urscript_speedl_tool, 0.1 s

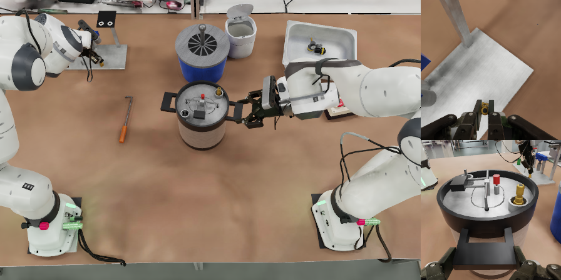R 120 1060 611, -84 53 12, 14 0 99, 77. L -471 1197 954, 30 91 27, 66 0 -75, 13. Camera 1250, 2 91 42, 100 -2 0

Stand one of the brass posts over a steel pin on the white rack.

speedl(in_tool([0.000, 0.000, 0.000, 0.00, 0.00, 0.00]), a=5) # right
rq_move(146) # right
speedl(in_tool([0.003, 0.004, -0.025, 0.00, 0.00, 0.00]), a=5) # left
rq_move(255) # left
